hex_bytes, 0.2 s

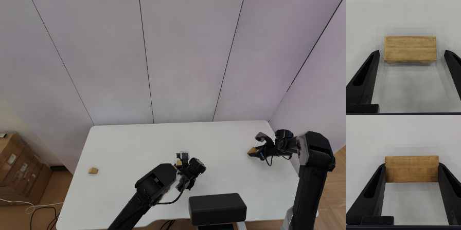R 454 851 537, -45 77 45, 75 5 66, 59. L 58 863 460, -3 64 76, 100 -1 5, 81. Camera 892, 0 72 69, 100 0 0

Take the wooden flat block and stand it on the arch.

8CD6B37E78B17CE84AD0182D80975D7F380C800283
